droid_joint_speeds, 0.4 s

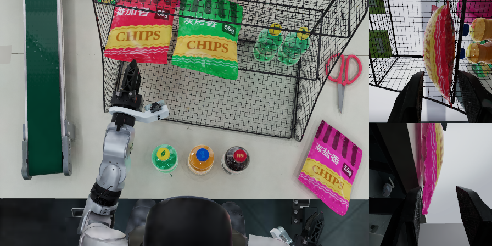R joints 35 -8 -25 26 -76 -23 -61, 73 -323 25, 91 -41 0, 0 -1 100, 33. L joints -18 17 -10 -27 76 13 -33, 372 117 228, 99 -15 -2, -2 1 -100, 33. Camera 79 7 995, 22 1 -97, 3 -100 0

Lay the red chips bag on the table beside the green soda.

[0.00, 0.00, 0.00, 0.00, 0.00, 0.00, 0.00, 0.61, -0.23, -0.02, -0.01, 0.31, -0.03, -0.01, 0.08, 0.67]
